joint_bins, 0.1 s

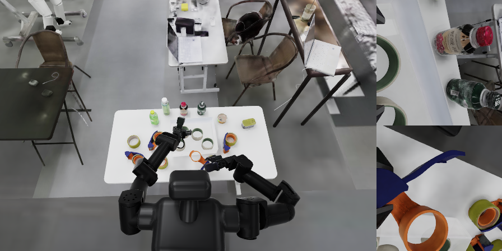R joints -23 -54 54 -115 15 16 46, 375 -107 123, 21 54 -82, 87 29 41, 44. L joints -45 6 -45 -46 41 30 12, 656 66 72, 71 -19 -68, -26 -97 1, 98. Camera -100 -17 1474, 49 3 -87, 3 -100 -2

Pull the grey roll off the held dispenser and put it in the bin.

128 128 128 128 128 128 128 0 128 128 128 128 128 128 128 233
